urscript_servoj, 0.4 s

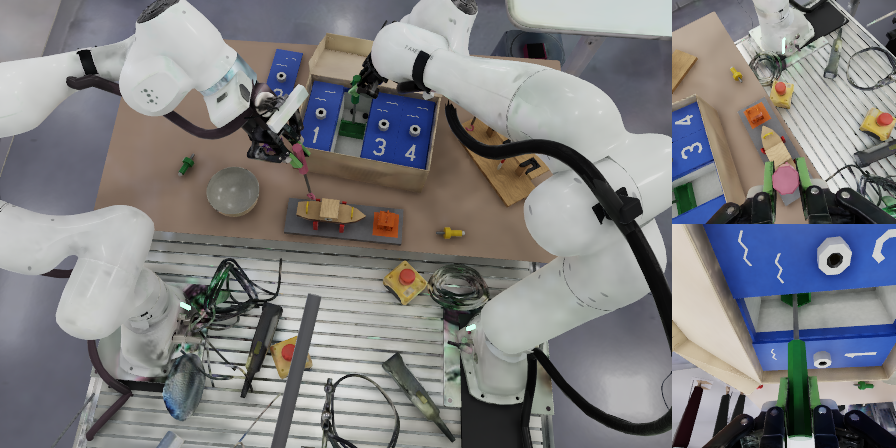R joints 30 -2 1 -124 36 138 107, 481 -31 188, 7 49 -87, -99 12 -1, 19. L joints -99 -64 44 -145 14 121 49, 221 68 315, -23 -59 -77, -90 42 -6, 19. Camera -248 -25 1162, 37 1 -93, 8 -100 1
servoj([0.5320, -0.0346, 0.0169, -2.1693, 0.6196, 2.4141, 1.8595]) # right
rq_move(196) # right
servoj([-1.7291, -1.1110, 0.7632, -2.5362, 0.2455, 2.1167, 0.8586]) # left
rq_move(197) # left

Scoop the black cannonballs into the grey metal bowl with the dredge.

servoj([0.5161, 0.0154, 0.0012, -2.1013, 0.6119, 2.3814, 1.8440]) # right
rq_move(254) # right
rq_move(254) # left
